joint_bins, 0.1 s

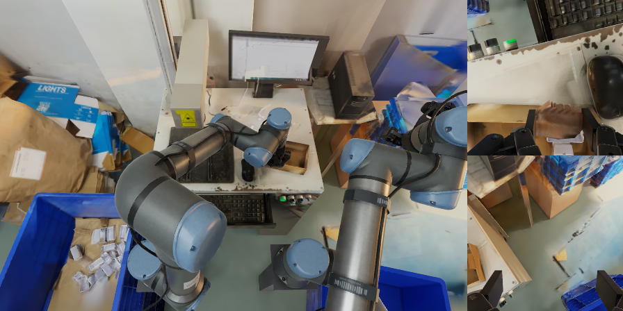R joints -109 -54 -113 -75 82 16, 269 -519 416, 39 -28 -88, -60 -80 -1, 88. L joints -124 -103 -106 -57 88 157, 383 -179 131, 4 -5 -100, 22 98 -4, 47. Camera -129 -2 1048, 51 -2 -86, -1 -100 2

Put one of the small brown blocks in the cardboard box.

128 128 128 128 128 128 255 124 115 141 129 128 125 90
